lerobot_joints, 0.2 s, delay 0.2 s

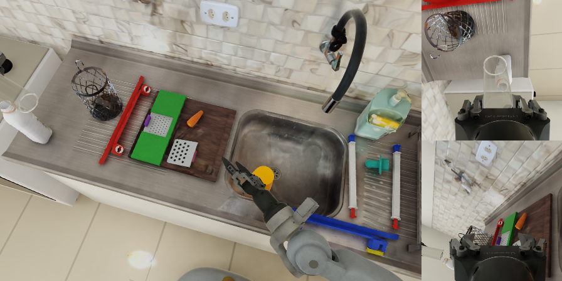R joints -18 49 -47 127 113 16 28, 444 120 304, 63 76 -17, 29 -43 -85, 84. L joints -103 -40 155 -65 -18 -22 78, 426 723 459, 14 38 -92, -99 10 -11, 50. Camera 173 102 1025, 40 11 -91, 27 -96 0
{"right_j1.pos": -17.6, "right_j2.pos": 48.7, "right_j3.pos": -46.9, "right_j4.pos": 126.7, "right_j5.pos": 113.2, "right_j6.pos": 16.0, "right_j7.pos": 28.3, "right_grip.pos": 82, "left_j1.pos": -103.1, "left_j2.pos": -40.1, "left_j3.pos": 155.4, "left_j4.pos": -65.3, "left_j5.pos": -17.6, "left_j6.pos": -21.8, "left_j7.pos": 77.5, "left_grip.pos": 49}

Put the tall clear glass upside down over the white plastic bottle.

{"right_j1.pos": -17.6, "right_j2.pos": 48.7, "right_j3.pos": -46.9, "right_j4.pos": 126.7, "right_j5.pos": 113.2, "right_j6.pos": 16.0, "right_j7.pos": 28.3, "right_grip.pos": 83, "left_j1.pos": -100.4, "left_j2.pos": -41.2, "left_j3.pos": 159.2, "left_j4.pos": -61.7, "left_j5.pos": -13.0, "left_j6.pos": -29.6, "left_j7.pos": 72.0, "left_grip.pos": 9}
